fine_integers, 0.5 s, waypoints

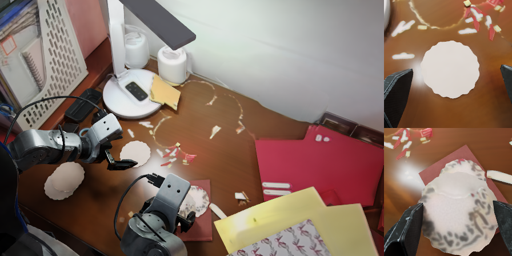R 260 -77 67, 69 3 -72, -2 -100 -5, 65. L 334 107 44, 63 -41 -66, -55 -84 0, 81. Camera 19 -239 759, 51 27 -82, 47 -88 0
25956,-7694,6748,-28779,543,-11478,6455,33447,10724,4437,25498,-7566,11581,8106

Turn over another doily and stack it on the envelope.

24873,-8737,6166,-29168,333,-12009,5366,33803,11066,4808,25548,-7362,11762,8184
